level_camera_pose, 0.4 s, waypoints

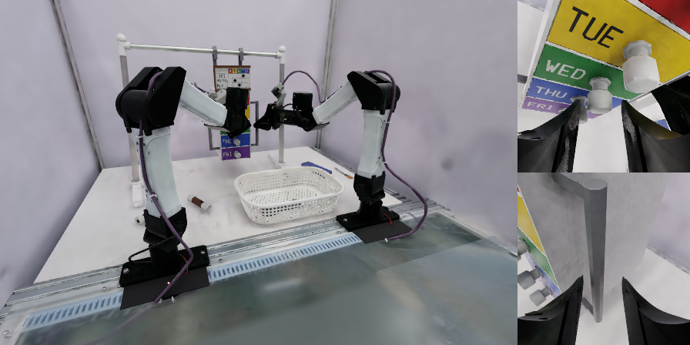R 1 217 1001, -90 -2 44, 44 -2 90, 37. L -84 219 913, -21 18 96, 81 -52 27, 39. Camera 456, 0 40 91, 100 0 0
R500554500410498544544498590037 L479555478479518596581448527039

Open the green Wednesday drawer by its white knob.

R499555500411500545545499589037 L479555480479517596582450527039
